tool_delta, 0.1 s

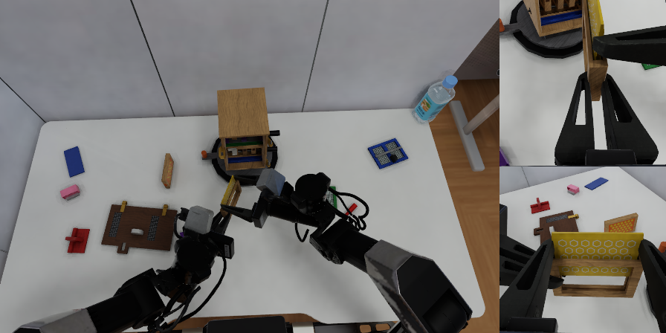R -40 674 254, -94 16 31, 32 9 94, 70. L -60 710 212, 39 41 82, 92 -17 -35, 12. Camera 879, -1 91 42, 100 1 0

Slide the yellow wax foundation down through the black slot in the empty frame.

R492502500499499501459 L499499499500500500488
